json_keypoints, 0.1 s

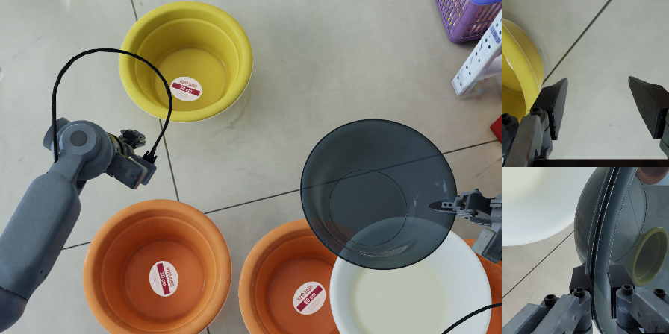R 359 -318 355, 27 56 -78, 20 76 61, 10. L 545 227 161, 30 -13 -95, -76 56 -32, 53. Camera 92 10 1440, 31 -1 -95, -4 -100 0
{"right": {"points": [326.3, -385.3, 449.4, 355.8, -329.6, 346.1, 361.9, -306.8, 364.5]}, "left": {"points": [509.2, 242.6, 274.3, 516.8, 247.4, 149.2, 572.8, 206.1, 172.5]}}

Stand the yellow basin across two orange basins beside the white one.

{"right": {"points": [326.2, -385.3, 449.3, 356.6, -326.0, 349.0, 360.7, -310.7, 361.3]}, "left": {"points": [538.1, 231.6, 274.3, 546.1, 239.2, 149.1, 604.9, 199.2, 172.8]}}
